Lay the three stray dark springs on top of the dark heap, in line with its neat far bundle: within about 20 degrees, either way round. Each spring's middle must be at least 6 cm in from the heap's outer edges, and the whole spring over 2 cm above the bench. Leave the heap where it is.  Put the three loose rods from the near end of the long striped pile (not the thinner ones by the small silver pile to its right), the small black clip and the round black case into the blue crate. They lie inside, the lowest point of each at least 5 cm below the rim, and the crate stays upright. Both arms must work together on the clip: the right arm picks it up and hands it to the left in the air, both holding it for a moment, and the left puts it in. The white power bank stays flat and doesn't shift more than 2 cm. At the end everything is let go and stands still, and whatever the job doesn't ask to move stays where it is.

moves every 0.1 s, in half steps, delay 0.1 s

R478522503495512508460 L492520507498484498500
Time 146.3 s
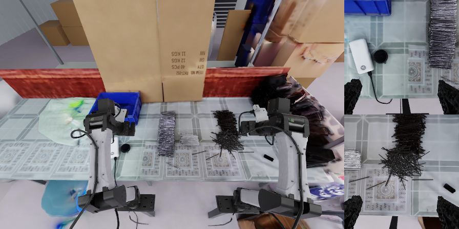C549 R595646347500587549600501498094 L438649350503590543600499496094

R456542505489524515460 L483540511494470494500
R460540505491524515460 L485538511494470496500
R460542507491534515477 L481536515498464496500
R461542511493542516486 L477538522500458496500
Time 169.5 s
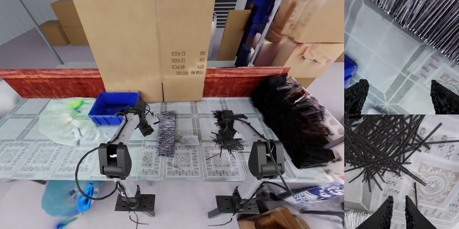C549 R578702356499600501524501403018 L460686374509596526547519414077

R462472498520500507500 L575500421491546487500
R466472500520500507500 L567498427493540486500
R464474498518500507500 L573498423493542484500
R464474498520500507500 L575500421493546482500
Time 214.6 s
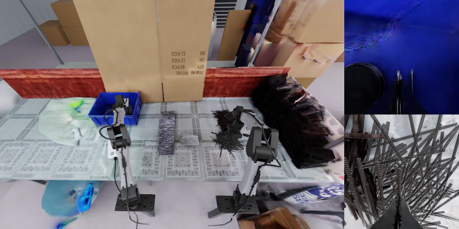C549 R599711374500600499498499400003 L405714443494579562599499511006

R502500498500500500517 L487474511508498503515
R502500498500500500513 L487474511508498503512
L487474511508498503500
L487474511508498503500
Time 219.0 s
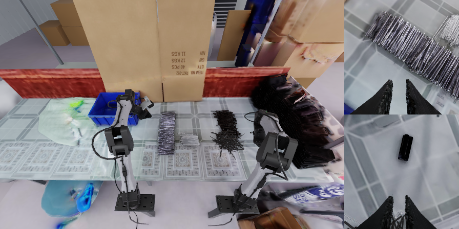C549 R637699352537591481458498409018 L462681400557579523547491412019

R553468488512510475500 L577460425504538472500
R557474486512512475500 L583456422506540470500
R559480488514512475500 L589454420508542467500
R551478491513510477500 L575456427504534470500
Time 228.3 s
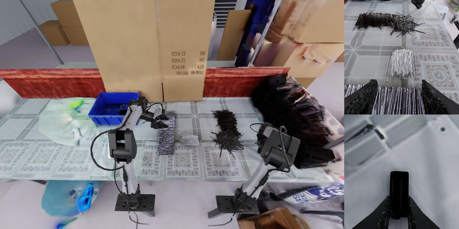C549 R653719342544585471442502418022 L492672378586551498498500400055

R465448512496454500490
R459426513498444498490
R458406527502438494490
R460398533505436490490
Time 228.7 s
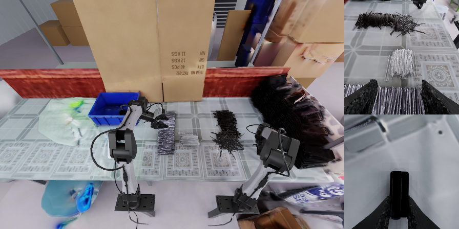C549 R648716341547585475458497409022 L492672378586551498498500400055

R454406533505436488490
R448418529503438488490
R442430530503438488490
R438434530503438488490
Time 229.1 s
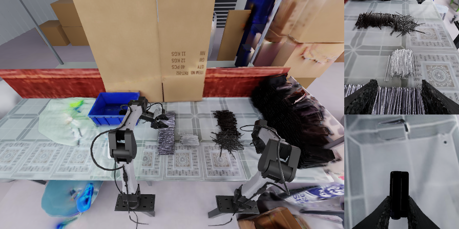C549 R639704345554584492489498401022 L492672378586551498498500400055

R434442532505438486490
R430446533507440486490
R428454535509440485490
R428456535511440487490
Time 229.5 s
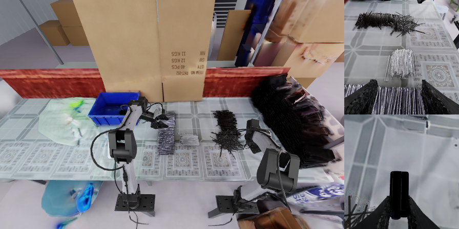C549 R628700348557582508519496402022 L492672378586551498498500400055

R428458535513440487490
R426456537515440489490
R423458541517440491490
R421458543520440493490
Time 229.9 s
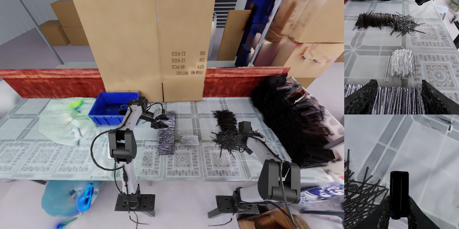C549 R616698351556579524546495411022 L492672378586551498498500400055

R419460541520440493490
R417460542520440495490
R415460542522438495490
R413458544522438497490
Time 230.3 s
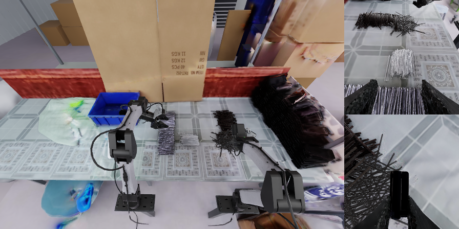C549 R606697353550578538566494425022 L492672378586551498498500400055

R411458542522438497490
R409454544524438498490
R407454542524436500490
R405454542526436500490
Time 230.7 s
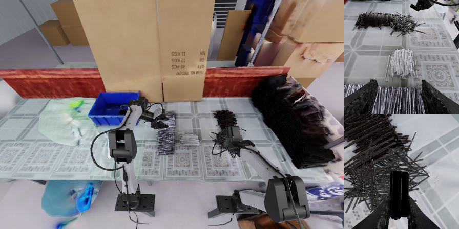C549 R593696357537576554586495449022 L492672378586551498498500400055

R403452542526436502490
R398452541526434502490
R398448541526434504490
R396446541528434506490
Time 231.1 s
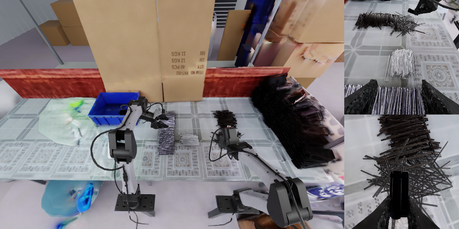C549 R581696361520575564597495475022 L492672378586551498498500400055

R394444539529434508490
R392444537529432508490
R390444535529432508490
R390446535529432510490
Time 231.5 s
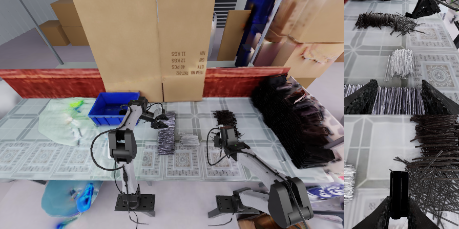C549 R570693364501572570600497502022 L492672378586551498498500400055

R388448535527432510490
R386446538527430512490
R382436538529430512490
R378422542533428516490
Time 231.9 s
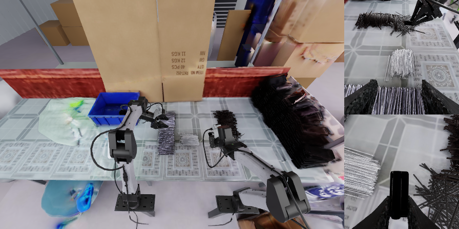C549 R559696366481572566596500528022 L492672378586551498498500400055

R377414544535428518490
R376414540535428520490
R376418536533428520490
R376418530533428520490
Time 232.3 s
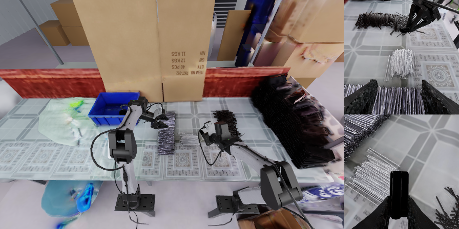C549 R546694371459569560584503554022 L492672378586551498498500400055

R378416528531428520490
R379418524532428522490
R381418520530426522490
R383422512528426522490
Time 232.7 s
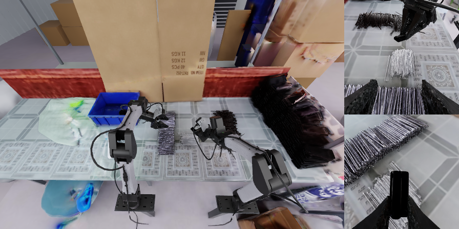C549 R532691376440563549566505575022 L492672378586551498498500400055

R380422504523426521490
R379426494519426519490
R379426486515430517490
R388432479511436515490
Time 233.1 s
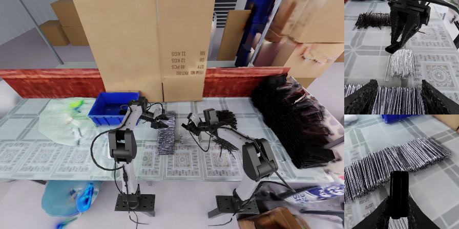C549 R517685381425557533541502591022 L492672378586551498498500400055

R402436472507444514490
R432448468505458512490
R444452468505464512490
R450454469505466510490
